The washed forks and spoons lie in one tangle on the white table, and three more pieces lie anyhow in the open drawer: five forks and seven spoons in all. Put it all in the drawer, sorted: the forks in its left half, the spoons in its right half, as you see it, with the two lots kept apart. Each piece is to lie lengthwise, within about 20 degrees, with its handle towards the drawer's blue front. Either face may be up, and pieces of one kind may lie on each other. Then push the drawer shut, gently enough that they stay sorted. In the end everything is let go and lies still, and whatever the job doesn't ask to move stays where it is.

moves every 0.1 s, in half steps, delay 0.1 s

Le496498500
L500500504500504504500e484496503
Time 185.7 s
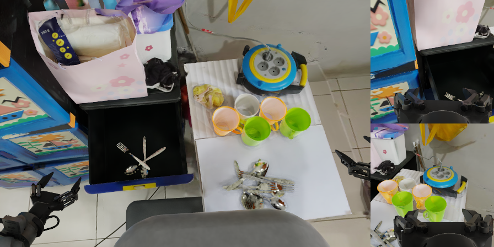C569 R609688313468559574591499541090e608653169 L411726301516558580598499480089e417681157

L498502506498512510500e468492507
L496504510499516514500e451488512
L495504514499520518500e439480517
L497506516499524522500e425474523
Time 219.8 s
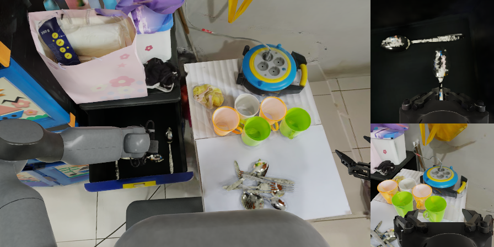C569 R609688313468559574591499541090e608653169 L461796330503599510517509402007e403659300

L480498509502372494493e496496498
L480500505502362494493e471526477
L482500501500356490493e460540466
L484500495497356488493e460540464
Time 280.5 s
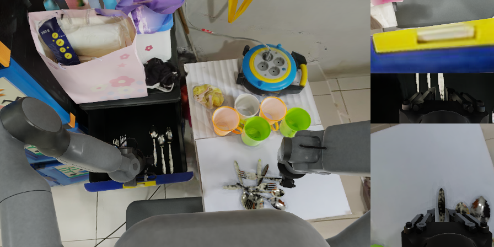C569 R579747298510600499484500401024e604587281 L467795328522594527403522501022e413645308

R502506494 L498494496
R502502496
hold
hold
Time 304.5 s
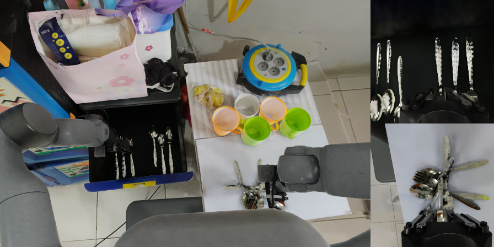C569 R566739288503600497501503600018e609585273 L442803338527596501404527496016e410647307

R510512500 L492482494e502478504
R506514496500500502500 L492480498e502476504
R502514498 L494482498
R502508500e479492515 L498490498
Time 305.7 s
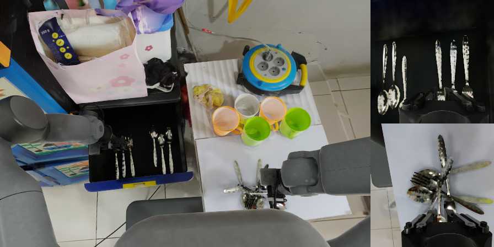C569 R567744288500600499501501600018e603583278 L440796338527596501404527496016e408639306

R502506500 L494490496
R500506500500500502500 L494490498
R500506502 L496492498
R500506500 L496492498
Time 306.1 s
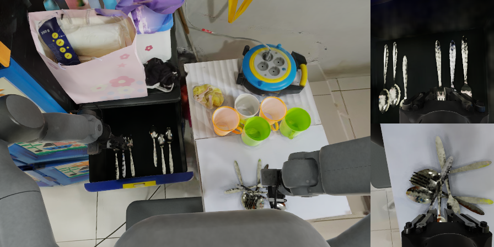C569 R567745288500600499502501600018e603584279 L440794338527596501404527496016e407637306

R500506500502500502500 L496490496
R498506500 L496490496
L496496498
L496500498
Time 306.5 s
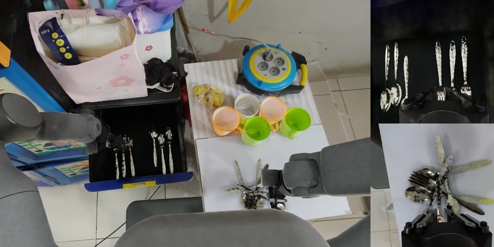C569 R567746288499600500502500600018e604585280 L439792338527596500404527496016e407636306

hold
hold
R500500500500498502483
R500502500500500500483
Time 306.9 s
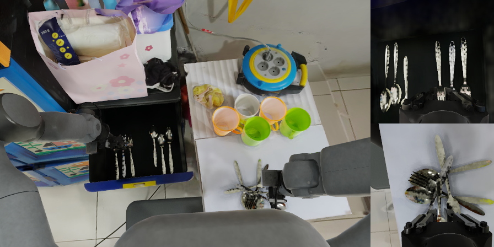C569 R567746288498600500501500600007e604585280 L439792338527596500404527496016e407636306

R502500500500502500491
R498500502500500500495
R498500500500500500495
R498500500500500500495
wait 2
R500490502
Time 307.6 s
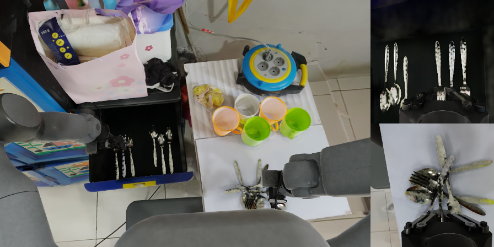C569 R567746288499600500501500600006e603584279 L439792338527596500404527496016e407636306

R500478502
R500470502498498496495
R498470504498494494495
R494470508498492492495
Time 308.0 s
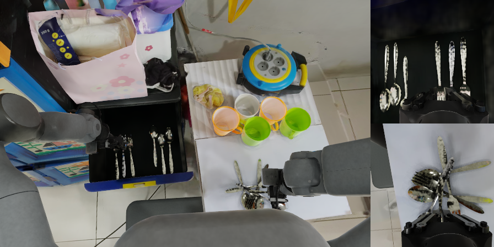C569 R567740288501600498499502600006e600580277 L439792338527596500404527496016e407636306

R496468506496494490495
R494468508498492492495
R494470508498492492495
R486480511498484496495e454474508
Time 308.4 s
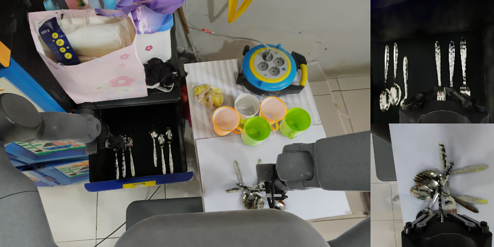C569 R566735288507600495496505600006e595576277 L439792338527596500404527496016e407636306

R479488517498476498495e453480516
R483492519498474498495
R479496519498474500495
R479500519498474502495
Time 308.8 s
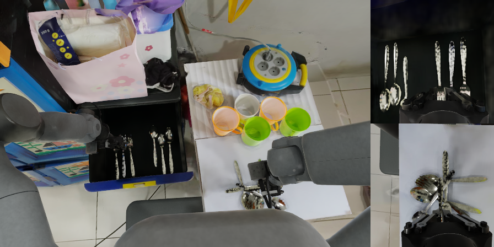C569 R561734291507600494478507597006e588573280 L439792338527596500404527496016e407636306

R477500517500474502495
R479500517500474500495
R477500515498472502495
R479500517498474502495e489504513
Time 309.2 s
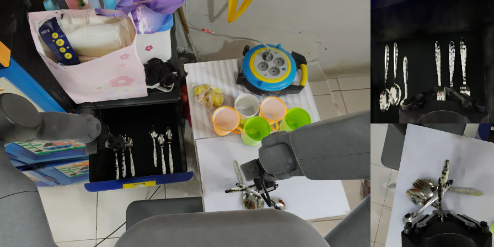C569 R556734294506600495460507591006e584573283 L439792338527596500404527496016e407636306

R479500517498476502495e491506512
R473502517498474502495
R477500517500474502495
R477500517500474502495
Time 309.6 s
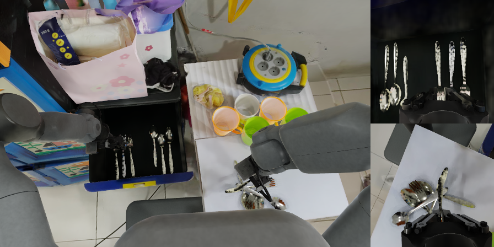C569 R550734297505600495441507581006e580573285 L439792338527596500404527496016e407636306

R479500517500474502495
R479500517500474502495
R479500515498474500495
R477500517498474500495
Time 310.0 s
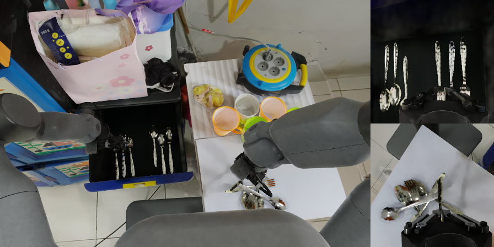C569 R546734299505600495429507570006e577574287 L439792338527596500404527496016e407636306

R477502519500476502495e497510512
R477502517500474502495e505512512
R473500515498474504495
R475500517500476502495
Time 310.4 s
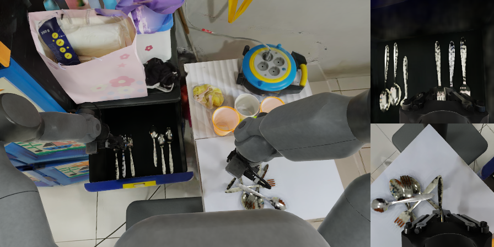C569 R541734302504600494417506555006e575575290 L439792338527596500404527496016e407636306

R479500519500476502495
R477500515498472502495e501512512
R479500519500474502495e507514512
R473500517500476504495
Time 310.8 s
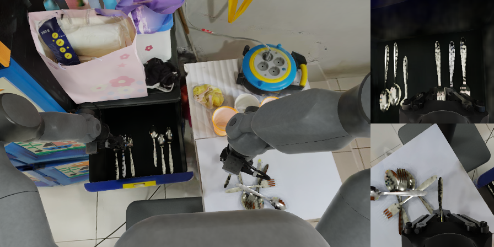C569 R535734306503600495407505536006e573577292 L439792338527596500404527496016e407636306

R475500517500476502495
R477500517500476500495
R479500517500476502495e507516514
R481500517500476502495e517520513
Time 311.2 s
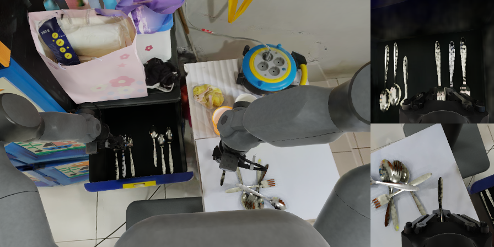C569 R531735308503600495402504519006e572579295 L439792338527596500404527496016e407636306

R479502513500480502495
R481500513500484502495
R484500511500486502495
R487500513502486502495e510514508
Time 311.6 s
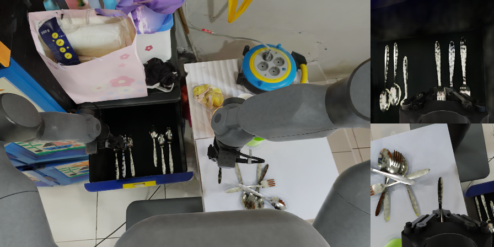C569 R527735310502600495400502507006e573581297 L439792338527596500404527496016e407636306

R486500511500486500495e512516509
R486500509500488502495
R488500511500490502495
R490500506500490502495
